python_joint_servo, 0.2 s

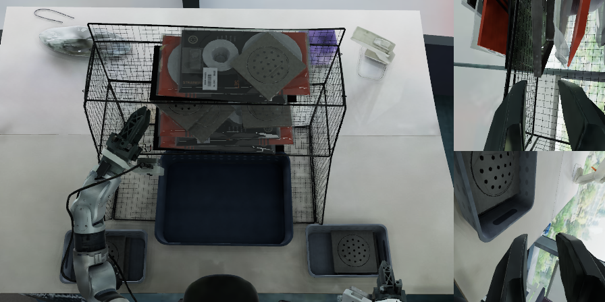R joints 49 -28 -52 -35 -30 -23 33, 159 -335 122, 85 -14 -51, 52 5 85, 25. L joints -53 45 2 19 39 -31 -14, 435 159 314, 81 -52 27, 28 -7 -96, 26. Camera -1 4 1147, 39 -1 -92, -1 -100 1
right.servo_j([0.849, -0.493, -0.915, -0.619, -0.531, -0.393, 0.576])
right.gripper.move(0.025)
left.servo_j([-0.934, 0.782, 0.032, 0.329, 0.678, -0.540, -0.248])
left.gripper.move(0.026)

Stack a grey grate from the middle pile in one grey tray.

right.gripper.move(0.026)
left.servo_j([-0.972, 0.769, 0.009, 0.374, 0.697, -0.542, -0.236])
